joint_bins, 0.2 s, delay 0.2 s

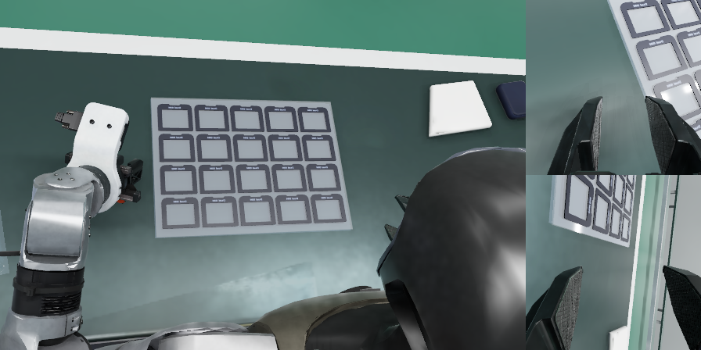R joints 24 -10 -34 -22 -46 -61 36, 185 -164 74, 77 49 -40, 41 10 91, 56. L joints -11 42 14 -22 -38 75 -23, 282 192 46, 57 -38 -73, -34 -92 21, 30. Camera -4 201 706, 36 -26 -90, -10 -97 24

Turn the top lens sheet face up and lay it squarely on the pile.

127 132 125 128 119 122 121 170 126 128 124 133 126 126 132 92
